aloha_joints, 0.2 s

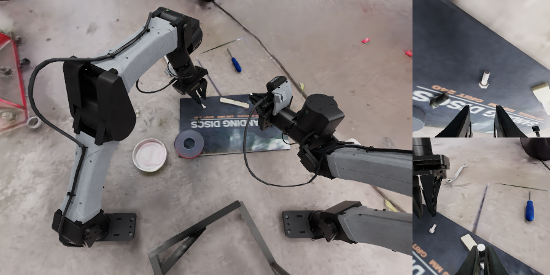R joints 21 85 21 48 -15 -9, 343 -132 127, 78 57 -27, 61 -79 7, 7. L joints -27 146 135 -83 26 -69, 389 26 53, -26 -35 -90, 69 -72 8, 21. Camera 55 13 567, 35 -1 -94, -1 -100 1
[-0.478, 2.555, 2.353, -1.440, 0.446, -1.209, 0.21, 0.371, 1.483, 0.361, 0.842, -0.257, -0.153, 0.07]

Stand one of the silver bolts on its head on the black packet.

[-0.478, 2.555, 2.353, -1.440, 0.446, -1.209, 0.21, 0.402, 1.549, 0.270, 1.172, -0.243, -0.095, 0.00]
